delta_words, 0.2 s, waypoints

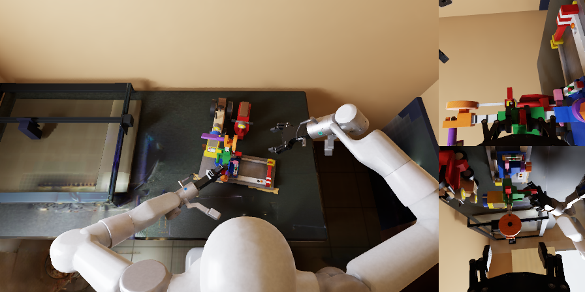R 183 867 426, -69 72 11, -16 0 -99, 67. L 17 1056 395, 81 -2 58, 1 100 2, 18. Camera 1191, 0 91 42, 100 0 0

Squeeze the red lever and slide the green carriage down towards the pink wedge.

R right 0 tipaway 0 close 1 L left 2 down 8 near 3 tipnear 1 close 18
